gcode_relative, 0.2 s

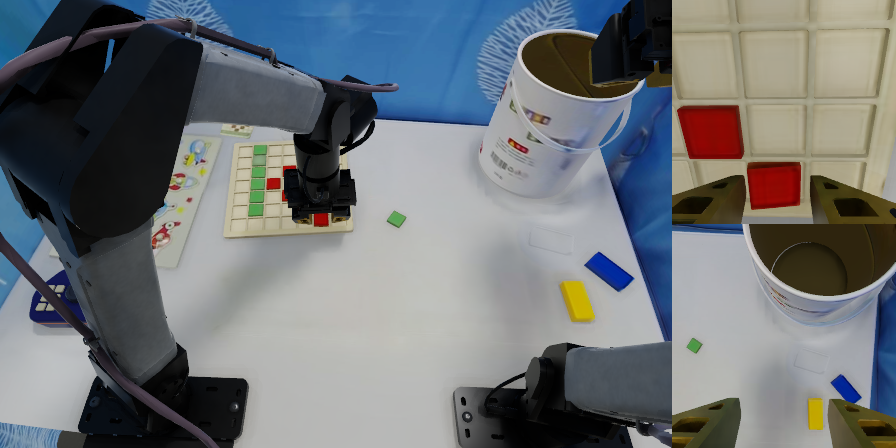R 274 -270 301, 45 1 -90, 0 -100 -1, 44. L 289 52 20, 8 2 -100, 10 -100 -1, 30. Camera -81 6 554, 55 3 -83, 4 -100 -1

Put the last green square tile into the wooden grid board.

T1 G91 G1 X0.0 Y0.0 Z0.0 A0.0 B0.0 C0.0 S44.9
T2 G91 G1 X3.3 Y-0.6 Z16.1 A-0.9 B-0.5 C0.3 S30.8
